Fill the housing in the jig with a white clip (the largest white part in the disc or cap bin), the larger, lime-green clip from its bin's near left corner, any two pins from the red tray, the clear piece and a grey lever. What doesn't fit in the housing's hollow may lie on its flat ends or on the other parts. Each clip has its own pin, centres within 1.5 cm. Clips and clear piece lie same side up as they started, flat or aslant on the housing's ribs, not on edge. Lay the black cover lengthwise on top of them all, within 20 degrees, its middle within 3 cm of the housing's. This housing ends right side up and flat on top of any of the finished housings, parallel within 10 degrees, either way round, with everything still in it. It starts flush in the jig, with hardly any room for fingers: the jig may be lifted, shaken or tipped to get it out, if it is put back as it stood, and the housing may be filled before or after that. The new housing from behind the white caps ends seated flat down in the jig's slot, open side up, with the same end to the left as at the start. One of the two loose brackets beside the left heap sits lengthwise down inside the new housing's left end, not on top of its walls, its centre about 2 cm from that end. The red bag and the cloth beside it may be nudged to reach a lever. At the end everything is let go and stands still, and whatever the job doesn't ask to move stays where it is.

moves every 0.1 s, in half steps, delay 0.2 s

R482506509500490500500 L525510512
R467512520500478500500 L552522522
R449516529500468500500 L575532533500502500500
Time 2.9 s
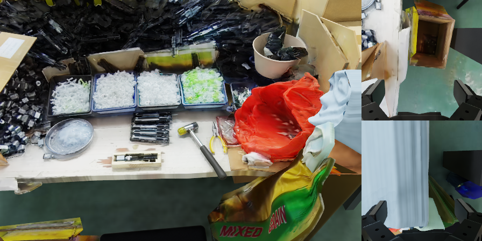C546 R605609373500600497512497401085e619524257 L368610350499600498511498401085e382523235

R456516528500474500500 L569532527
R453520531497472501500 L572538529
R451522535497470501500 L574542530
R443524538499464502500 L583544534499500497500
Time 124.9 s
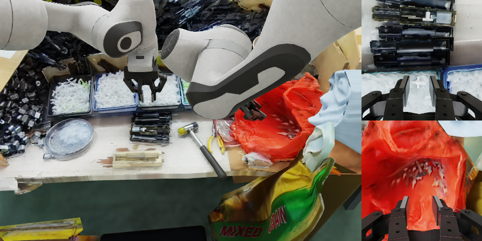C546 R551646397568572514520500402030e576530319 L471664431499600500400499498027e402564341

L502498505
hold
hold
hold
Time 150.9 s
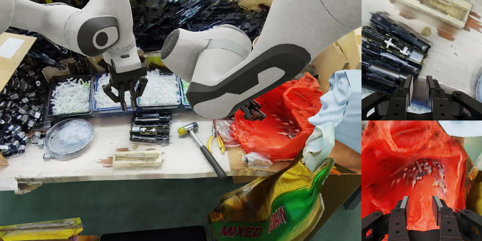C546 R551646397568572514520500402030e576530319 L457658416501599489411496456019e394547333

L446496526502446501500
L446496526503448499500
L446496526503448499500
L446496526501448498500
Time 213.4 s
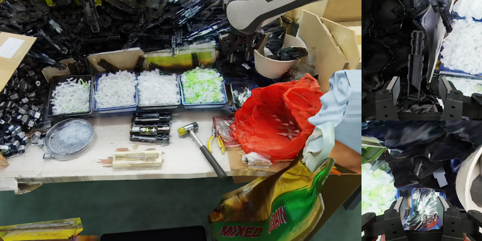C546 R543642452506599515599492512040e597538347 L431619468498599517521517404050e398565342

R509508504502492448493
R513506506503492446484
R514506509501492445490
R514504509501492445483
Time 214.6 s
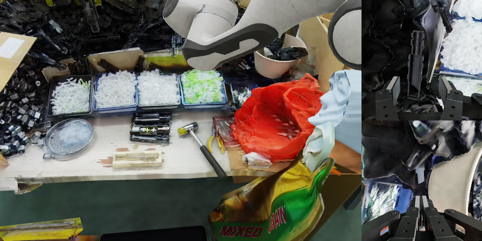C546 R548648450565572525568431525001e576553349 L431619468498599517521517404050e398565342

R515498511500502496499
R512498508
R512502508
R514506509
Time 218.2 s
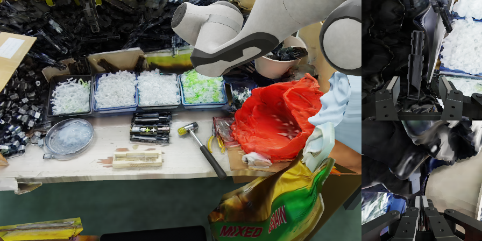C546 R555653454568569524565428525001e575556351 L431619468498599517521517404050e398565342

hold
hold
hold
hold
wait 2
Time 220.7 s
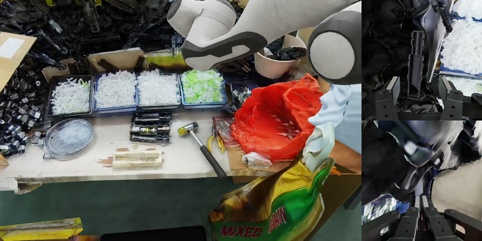C546 R552654455568571517569430517001e573563355 L431619468498599517521517404050e398565342

R494494495
R494494495
R495494497
R496496498
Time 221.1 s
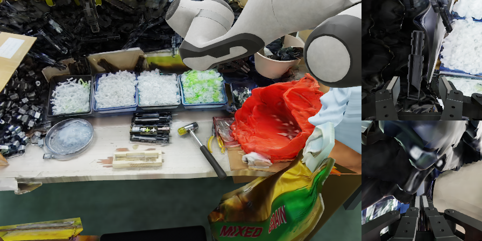C546 R551655455569571516569429516001e573565355 L431619468498599517521517404050e398565342

hold
hold
R504500502
hold
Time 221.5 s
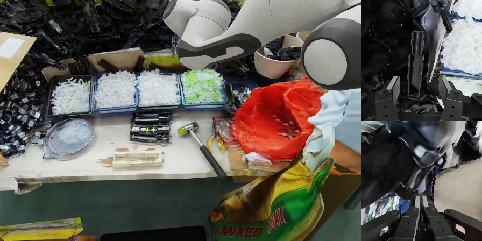C546 R550654455569570515569429515001e572565355 L431619468498599517521517404050e398565342

hold
hold
hold
hold
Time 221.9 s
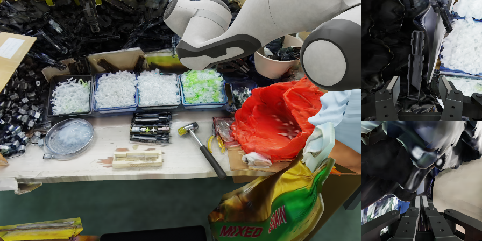C546 R550654455570570515569429515001e572566355 L431619468498599517521517404050e398565342

R507498499
R515498500499496502499
R522496501500494500499
R527496499501492498499
R527496499502490496499
R528492502503488495499
R522490506502488496499
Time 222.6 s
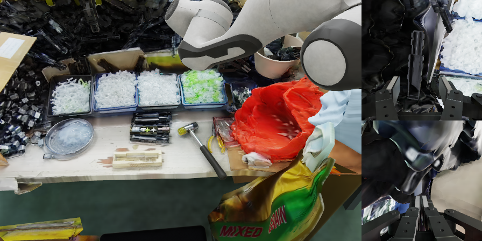C546 R552654455570570515568428516001e572565355 L431619468498599517521517404050e398565342

R515490509501490498499
R510490511501490498499
R507492514503492499499
R499492513501496507499
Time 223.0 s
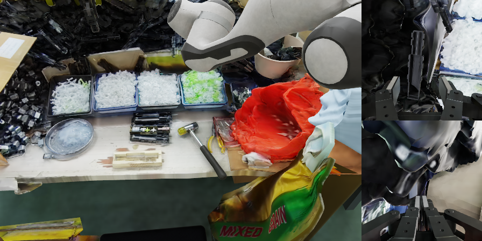C546 R554654456571568517566427517001e572565355 L431619468498599517521517404050e398565342

R493494510500500515499
R488494508496502522499
R485494504494506528499
R487494505495502524499
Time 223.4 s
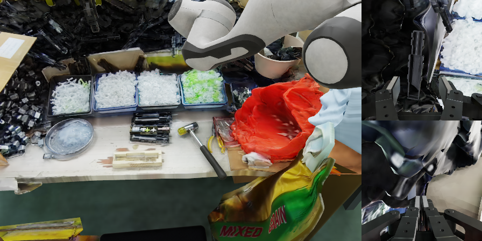C546 R554654457570570516567428517001e573564355 L431619468498599517521517404050e398565342

R491494505499500517499
R491496505499498511499
R493498501498498508499
R492500498499498506499
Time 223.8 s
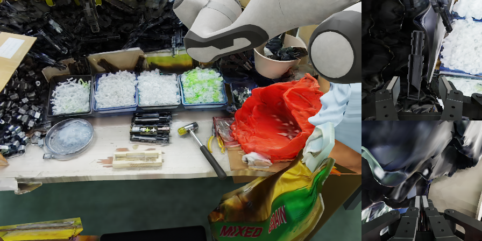C546 R553653458564575513574434516001e575563356 L431619468498599517521517404050e398565342

R496500500499498506499
hold
hold
R503498497
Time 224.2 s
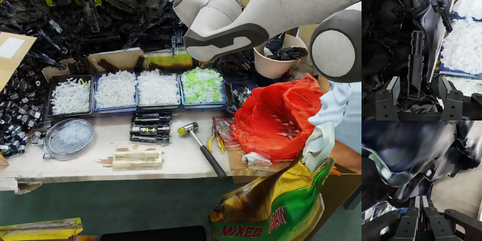C546 R552654458563577513575436517001e575563356 L431619468498599517521517404050e398565342

R503498495
R501500494
R501500494
hold
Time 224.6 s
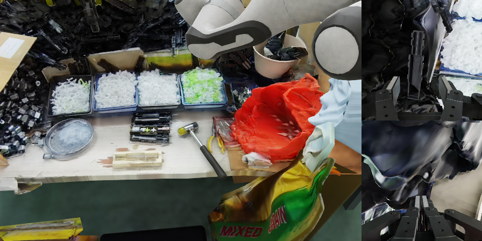C546 R552653458561578513576437517001e576563356 L431619468498599517521517404050e398565342

hold
hold
hold
hold
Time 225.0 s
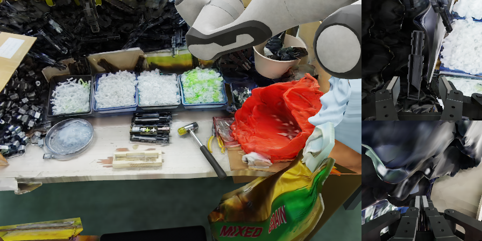C546 R552653457561578513576437518001e576562356 L431619468498599517521517404050e398565342

hold
R506500501504496491499
R511500501506492483499
R516500499507490479499
R519500498508490477499
R516498499506494483499
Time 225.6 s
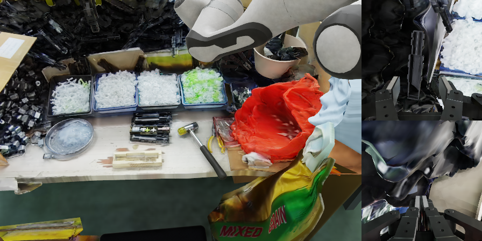C546 R553654457564576515573435519001e576562356 L431619468498599517521517404050e398565342

R513496500505498489499
R512496503505502494499
R508494506504502495499
R506492511506502496499
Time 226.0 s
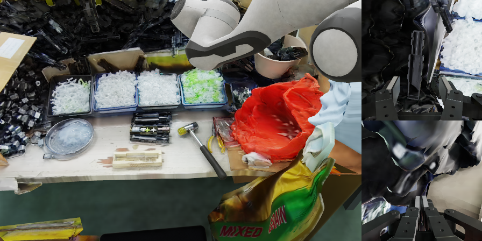C546 R554654457568571518568430522001e574562355 L431619468498599517521517404050e398565342

R502494514506502496499
R499494517505502498499
R498494519504502502499
R496496522502500505499
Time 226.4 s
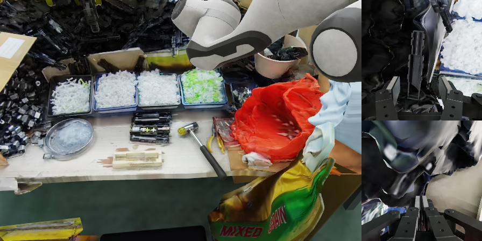C546 R555654457568571518567429521001e575562355 L431619468498599517521517404050e398565342

R495498524500498509499
R497498521499498506499
R497500516
R496500509
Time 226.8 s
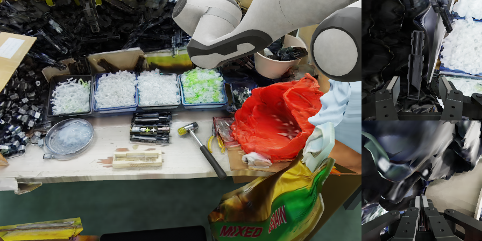C546 R555653459567572520569430521001e575562355 L431619468498599517521517404050e398565342

R494500508
R494500508
R495500506
R495502506
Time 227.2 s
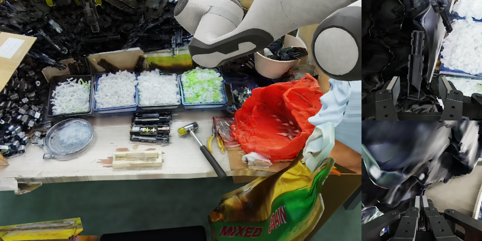C546 R555653460566572520569431521001e575561355 L431619468498599517521517404050e398565342

R496504505
R498506504
R499508502
R500508500
